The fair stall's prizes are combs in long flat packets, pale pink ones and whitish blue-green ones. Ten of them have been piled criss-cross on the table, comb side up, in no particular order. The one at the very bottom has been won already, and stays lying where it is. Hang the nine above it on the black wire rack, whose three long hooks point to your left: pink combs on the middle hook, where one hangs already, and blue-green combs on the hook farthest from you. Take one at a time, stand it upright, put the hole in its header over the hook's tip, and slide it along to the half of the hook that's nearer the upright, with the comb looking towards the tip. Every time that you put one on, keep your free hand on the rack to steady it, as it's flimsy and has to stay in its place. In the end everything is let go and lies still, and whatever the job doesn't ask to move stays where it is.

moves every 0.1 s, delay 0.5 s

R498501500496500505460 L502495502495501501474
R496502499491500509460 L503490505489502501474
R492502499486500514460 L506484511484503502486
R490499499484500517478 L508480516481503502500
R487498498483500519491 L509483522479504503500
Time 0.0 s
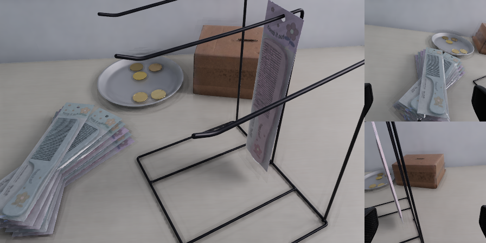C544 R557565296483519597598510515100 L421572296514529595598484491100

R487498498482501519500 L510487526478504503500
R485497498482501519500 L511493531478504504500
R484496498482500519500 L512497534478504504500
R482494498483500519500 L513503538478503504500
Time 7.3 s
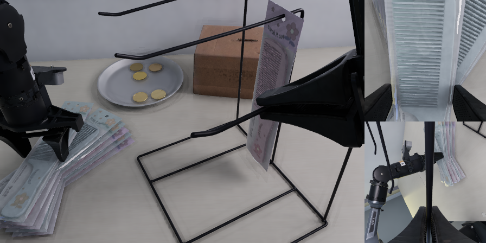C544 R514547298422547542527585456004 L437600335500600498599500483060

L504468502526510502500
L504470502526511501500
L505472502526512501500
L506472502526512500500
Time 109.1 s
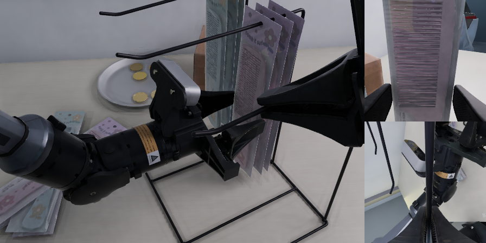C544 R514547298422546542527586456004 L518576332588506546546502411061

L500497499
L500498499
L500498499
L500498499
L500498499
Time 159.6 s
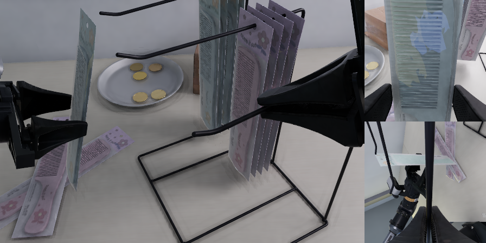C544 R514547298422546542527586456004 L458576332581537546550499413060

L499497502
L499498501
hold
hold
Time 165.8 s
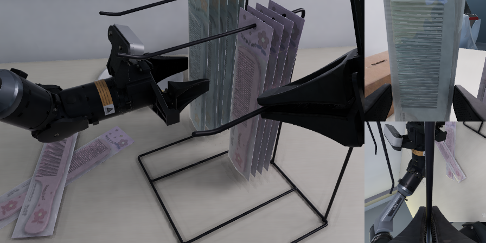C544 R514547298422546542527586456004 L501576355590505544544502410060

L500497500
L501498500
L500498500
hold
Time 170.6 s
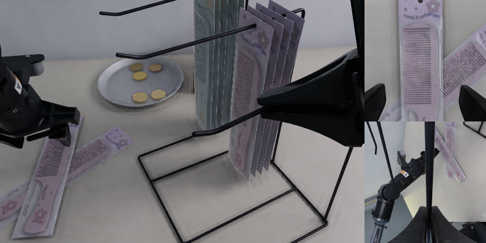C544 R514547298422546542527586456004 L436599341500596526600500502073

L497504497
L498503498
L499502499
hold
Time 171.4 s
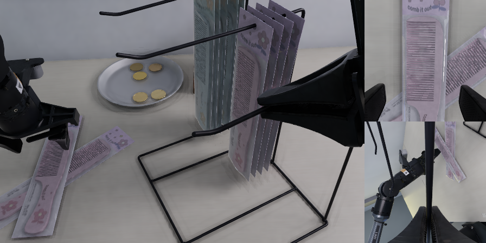C544 R514547298422546542527586456004 L435601340499598522600500505073

L502512495490500499500
L502518493486500499500
L502519493486499498500
L502517493488499499500
L502514495491499499500
L502510497494500499500
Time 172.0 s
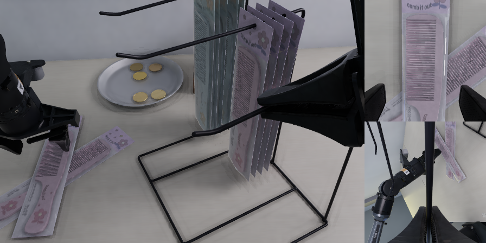C544 R514547298422546542527586456004 L435603339499598518600500505073

L501508498495500499500
L501508498496500499500
L501505499
L501505500
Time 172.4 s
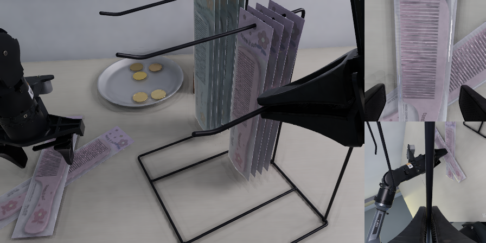C544 R514547298422546542527586456004 L435609337500600503600500506073

L500506501
L500505501
L500503502
hold
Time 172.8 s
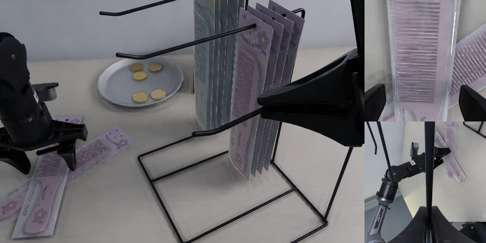C544 R514547298422546542527586456004 L436612336501600498600499506073

L501501501501500500495
L501501501501500500495
L501501501501500500490
L500501501501500500490
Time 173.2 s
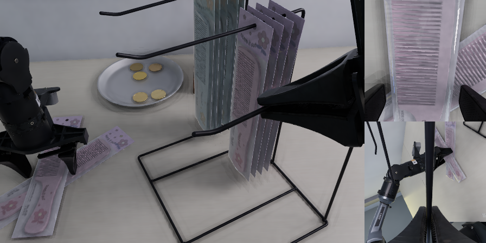C544 R514547298422546542527586456004 L435613335501600497600499506073

L500501501500500500490
L500501500500500501490
L500500499500500501490
L499501499500500500495
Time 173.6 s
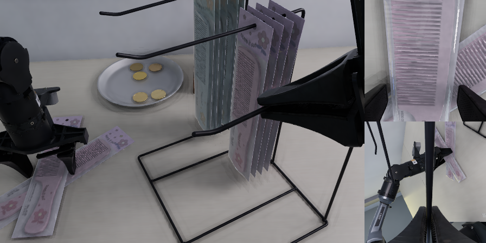C544 R514547298422546542527586456004 L436613336501600497600499506068

L500500500500500500495
L500489499504502500495
L500478499509503501505
L503465496515506501500
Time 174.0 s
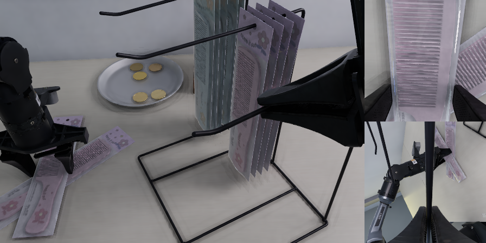C544 R514547298422546542527586456004 L436613336501600498600499506060

L506456496520509502500
L508456494523511502500
L509459492524512502500
L510463491524513501500
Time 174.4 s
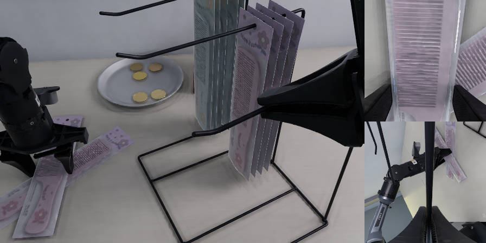C544 R514547298422546542527586456004 L435613336501600499600499506060

L511465491524514500500
L512467490523515499500
L513469490523515498500
L514470489523515497500
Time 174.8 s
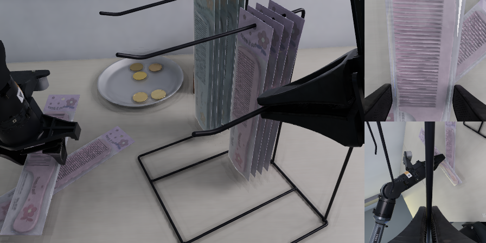C544 R514547298422546542527586456004 L437600333500598521600501494060

L514471488523515496500
L515472488523515495500
L516472487522516495500
L517473486522516494500
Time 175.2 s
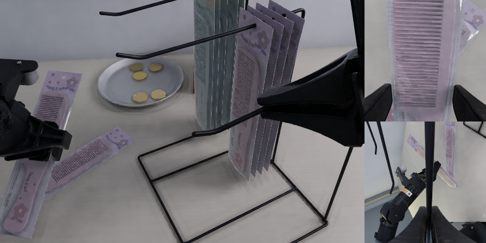C544 R514547298422546542527586456004 L440591329506590543598504479060

L518473485522517493500
L520473483521517492500
L521474482520518491500
L522474481519518491500
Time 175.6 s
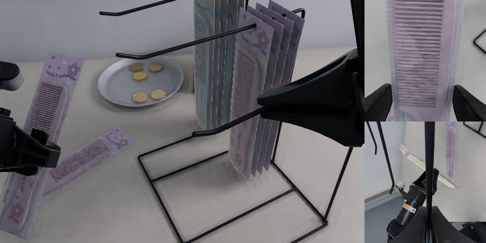C544 R514547298422546542527586456004 L443584324516579559594506467060

L522475480519519490500
L523476479517520490500
L525477477515521489500
L526480478510522489500
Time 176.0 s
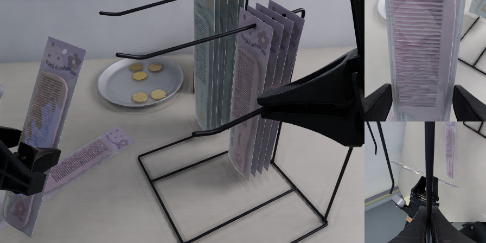C544 R514547298422546542527586456004 L447578319532564570587508452060

L525484481506520490500
L521487484503517492500
L518494489500515494500
L515499493497512495500
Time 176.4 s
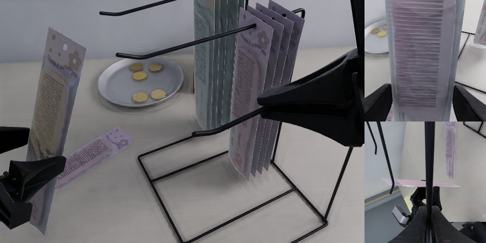C544 R514547298422546542527586456004 L454572312553547571576511436060

L514499496496511496500
L511496499498508496500
L509496502499505497500
L508496504500503497500
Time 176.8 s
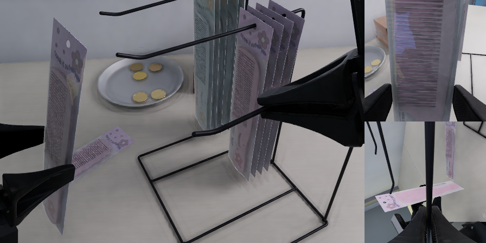C544 R514547298422546542527586456004 L461567306571535561562509422060

L508497506
L508496507501502498500
L507494506
L505493505
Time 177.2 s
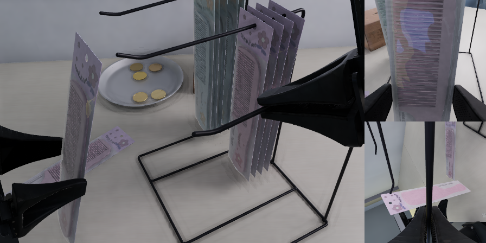C544 R514547298422546542527586456004 L465570304578536550553502415060

L503492503
L503492503
L503492503
L502492503
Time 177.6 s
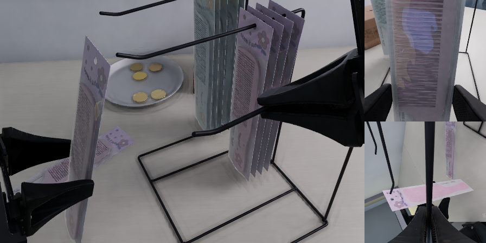C544 R514547298422546542527586456004 L467571305580537548552500414060

L502494503
L501496502
L500498501
hold
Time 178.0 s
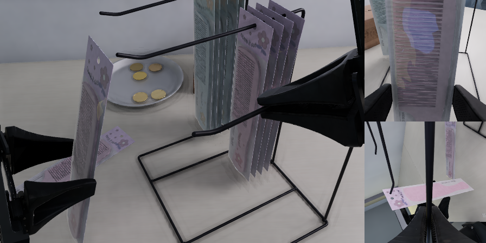C544 R514547298422546542527586456004 L467571305580537548551500414060

hold
hold
L502502501
L505503502
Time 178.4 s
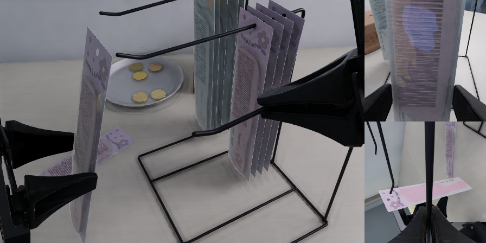C544 R514547298422546542527586456004 L468569306580535548551500414060

L506505503
L504504503
L503504503
L502504503
L502504503
L501504503
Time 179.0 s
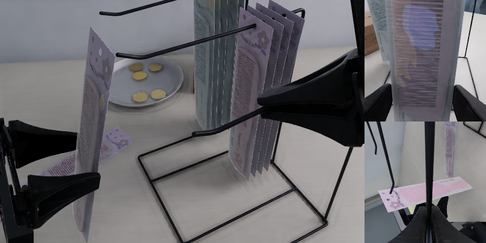C544 R514547298422546542527586456004 L469570306581534548550500414060

L500503502
L499503502
L498503501
L498503501
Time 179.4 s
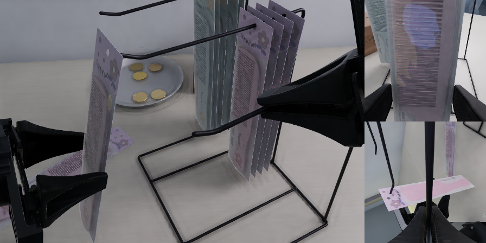C544 R514547298422546542527586456004 L470570307581534547550500414060

L499503501
L499503501
L499502501
hold
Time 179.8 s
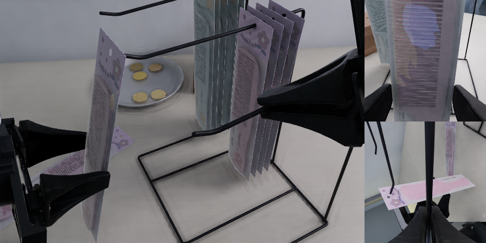C544 R514547298422546542527586456004 L471570307581534548551500414060

hold
hold
L501501501
L502502501
L503502501
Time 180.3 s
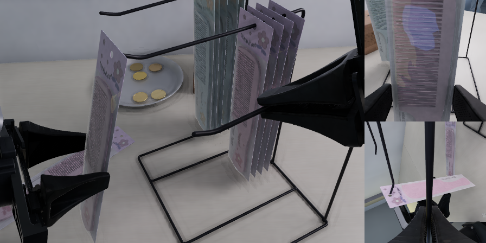C544 R514547298422546542527586456004 L471571307581535548551500414060

L504501501
L504501502
L505501502
L506502503
L507503503
L505501502
L502500501
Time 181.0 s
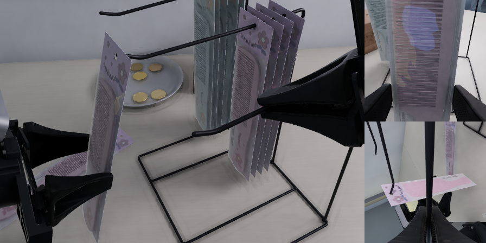C544 R514547298422546542527586456004 L472572308580535548551500414060

hold
hold
hold
L505501502501500499500
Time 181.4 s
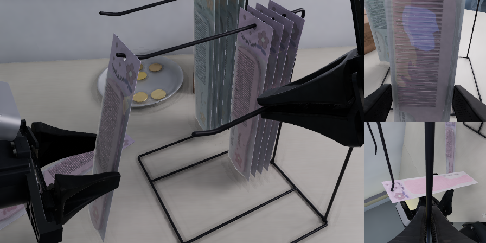C544 R514547298422546542527586456004 L473573308580535548551500414060

L509503504502500498500
L513504506502500497500
L514504507503501496500
L516502507503501495500
L516500507503501495500
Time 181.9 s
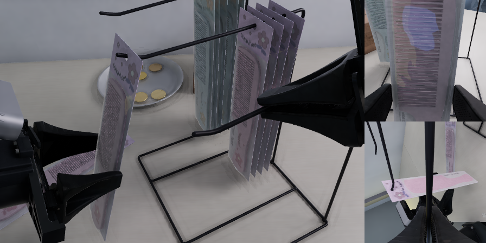C544 R514547298422546542527586456004 L473573309580535548551500414060

L521498510504501494500
L524498512504502494500
L531498516505502493500
L536498519505502492500
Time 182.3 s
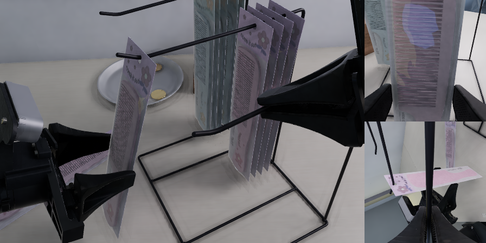C544 R514547298422546542527586456004 L477575311581533548551501414060

L530497515505502492500
L531497515504502492500
L533497516504502492500
L532496515504502493500
